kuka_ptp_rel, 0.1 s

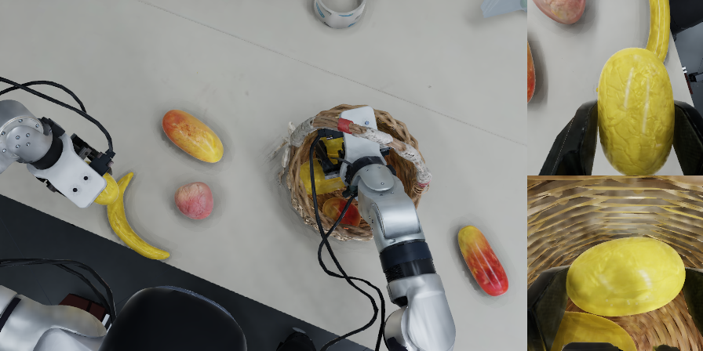R joints -75 -44 61 25 78 36 1, 414 -63 47, 58 43 -69, 57 -82 -3, 70. L joints -25 105 -29 2 -31 -27 -74, 199 244 99, -3 -39 -92, -94 33 -11, 43. Camera 113 -51 921, 22 9 -97, 37 -93 0

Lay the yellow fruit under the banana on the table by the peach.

R: PTP_REL {A1 1.36, A2 -2.62, A3 -1.15, A4 -4.74, A5 0.74, A6 -1.16, A7 -1.75}
R: GRIP(30.6)
L: GRIP(0.0)
